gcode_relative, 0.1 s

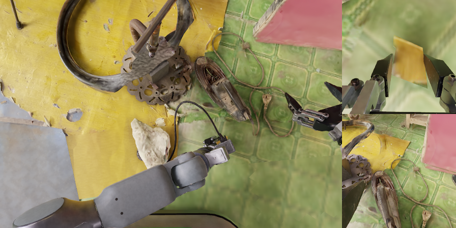R 415 -336 374, 77 21 -60, 26 -97 0, 101. L 275 -220 32, 23 -52 -82, -91 -41 1, 38. Camera 298 3 909, 10 -3 -99, 0 -100 3

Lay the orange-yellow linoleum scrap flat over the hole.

T2 G91 G1 X-0.2 Y0.1 Z0.5 A0.0 B0.0 C0.0 S28.8
